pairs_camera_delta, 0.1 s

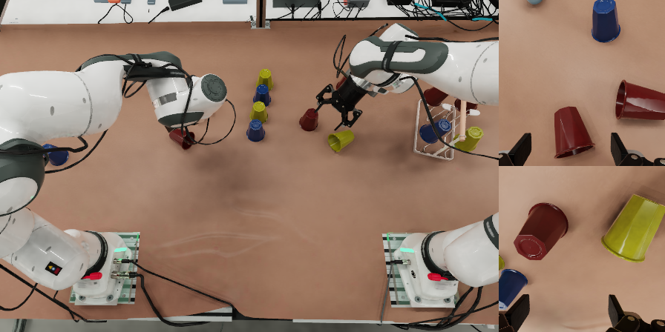R 258 -154 1019, -42 56 71, 72 69 -12, 87. L -228 -152 1031, -42 8 90, 76 -52 40, 88. Camera 1048, -2 -33 -94

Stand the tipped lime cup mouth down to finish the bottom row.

R: position x=+74 y=+3 z=+1 rotation rx=-12.4 ry=-3.4 rz=+14.2 grip=+1 | L: position x=+19 y=-25 z=+13 rotation rx=-16.2 ry=+3.3 rz=+17.2 grip=-1
